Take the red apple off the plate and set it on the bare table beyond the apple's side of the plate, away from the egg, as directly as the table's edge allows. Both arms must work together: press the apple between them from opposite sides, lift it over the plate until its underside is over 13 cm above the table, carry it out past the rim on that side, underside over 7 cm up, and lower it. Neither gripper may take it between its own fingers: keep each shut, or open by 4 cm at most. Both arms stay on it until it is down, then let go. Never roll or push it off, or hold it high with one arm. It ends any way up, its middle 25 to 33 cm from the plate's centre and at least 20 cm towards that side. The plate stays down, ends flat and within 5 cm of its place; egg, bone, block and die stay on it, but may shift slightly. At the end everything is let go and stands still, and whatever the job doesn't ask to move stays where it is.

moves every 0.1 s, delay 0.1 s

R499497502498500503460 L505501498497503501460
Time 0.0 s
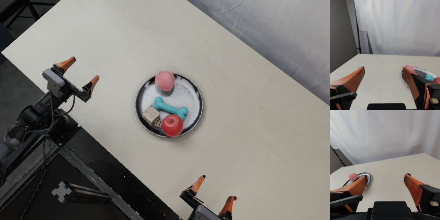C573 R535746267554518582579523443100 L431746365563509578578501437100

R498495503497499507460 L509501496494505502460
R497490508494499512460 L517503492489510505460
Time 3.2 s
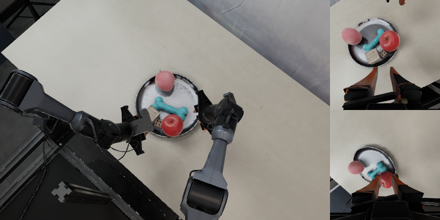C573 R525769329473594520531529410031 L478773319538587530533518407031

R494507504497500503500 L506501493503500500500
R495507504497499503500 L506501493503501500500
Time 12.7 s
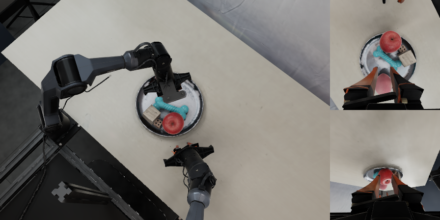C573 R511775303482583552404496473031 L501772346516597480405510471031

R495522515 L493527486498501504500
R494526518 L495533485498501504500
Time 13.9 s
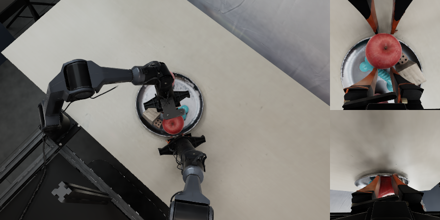C573 R507789314482584552404496473031 L501787338512597480404506475031

R498499512 L502502489
R498499512 L502502489
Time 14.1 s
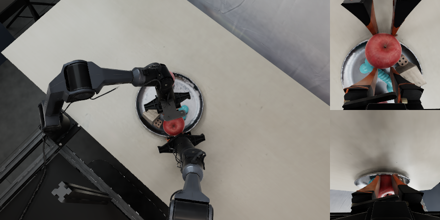C573 R507789315483584551404496474031 L501787337512597480404507474031

R497497513 L502502488
R497496512 L501502488
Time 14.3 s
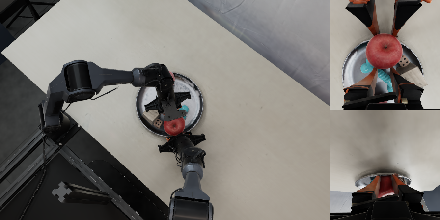C573 R507790316483585551403496474031 L502787337513597481404507472031

R497495511502498500500 L500502488
R497494510503498500500 L500502488
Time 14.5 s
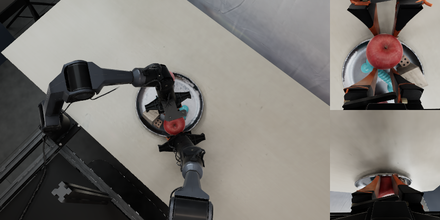C573 R507790316483585550403496475031 L502787337513597481404508472031

R497494510503498500500 L500502488
R497494510503497500500 L500502488
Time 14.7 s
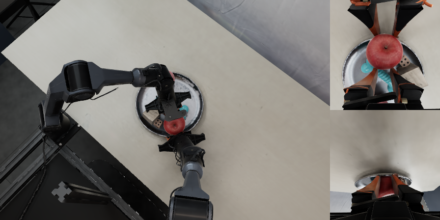C573 R507790316483585550403496475031 L502787337513597481404508472031

R497494509503498500500 L500501488
R498494509502498500500 L499501488
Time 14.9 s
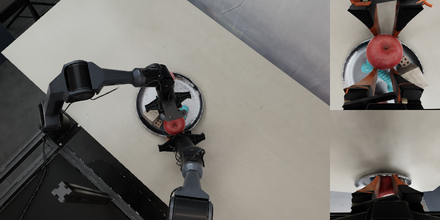C573 R507790316483585550403496474031 L502787337513597481404508472031

R497494509 L499501488
R498490509502497500500 L499497488497500500500
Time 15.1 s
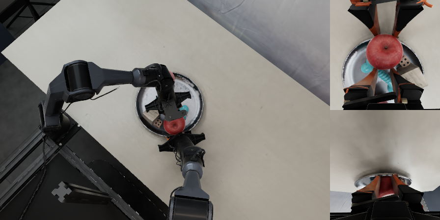C573 R507790316483585550403496474031 L502787337513597481404507471031

R498485510503496499500 L499492487497499500500
R498476510503494498500 L498483487498496498500
